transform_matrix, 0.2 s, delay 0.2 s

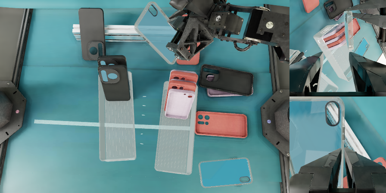R 168 -72 285, 45 60 -66, 85 -50 13, 2. L 177 75 376, 0 -71 -71, -50 -61 61, 33. Camera -158 -31 790, 28 3 -96, 4 -100 -2
right matrix: 0.254 0.854 0.454 0.168 0.621 -0.503 0.601 -0.072 0.741 0.129 -0.658 0.285; gripper: 0.002
left matrix: 0.865 -0.502 0.005 0.177 -0.353 -0.614 -0.706 0.075 0.358 0.609 -0.708 0.376; gripper: 0.033

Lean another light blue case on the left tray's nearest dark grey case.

right matrix: 0.411 0.777 0.477 0.182 0.476 -0.629 0.615 -0.048 0.778 -0.026 -0.628 0.291; gripper: 0.000
left matrix: 0.864 -0.503 0.006 0.178 -0.352 -0.614 -0.707 0.075 0.359 0.609 -0.707 0.376; gripper: 0.034
